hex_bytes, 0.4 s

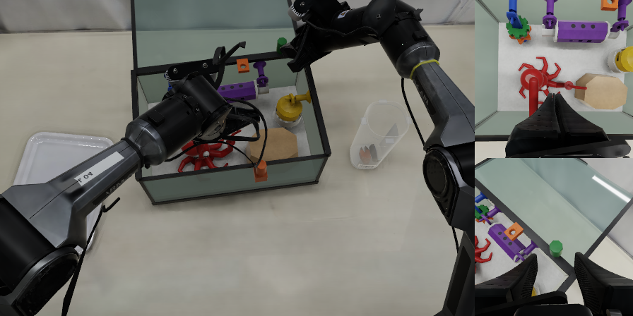R 98 656 527, -53 74 41, 61 1 79, 44. L -57 668 353, -2 94 34, 99 -2 13, 0. Camera 852, -1 92 40, 100 1 0

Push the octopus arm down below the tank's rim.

8008008008008008008DB79180781C8167E480EFFF
